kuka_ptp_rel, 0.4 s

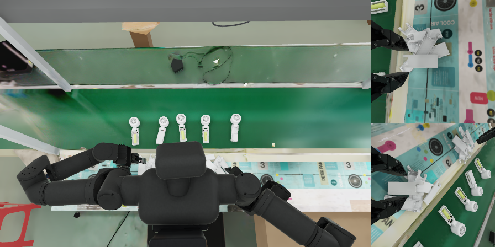R joints 99 -51 -26 -145 -15 9 9, 105 -225 78, 38 49 -78, 76 -65 -4, 51. L joints 43 86 4 -141 -55 -28 -54, 168 244 75, 4 -13 -99, -1 99 -13, 52. Camera -36 -31 1323, 33 1 -94, 0 -100 -1

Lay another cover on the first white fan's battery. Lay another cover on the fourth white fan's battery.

R: PTP_REL {A1 -3.27, A2 -1.62, A3 2.74, A4 1.28, A5 -0.65, A6 0.77, A7 -0.73}
R: GRIP(51.2)
L: PTP_REL {A1 5.40, A2 10.17, A3 -0.80, A4 -0.48, A5 -0.80, A6 10.85, A7 5.99}
L: GRIP(52.2)
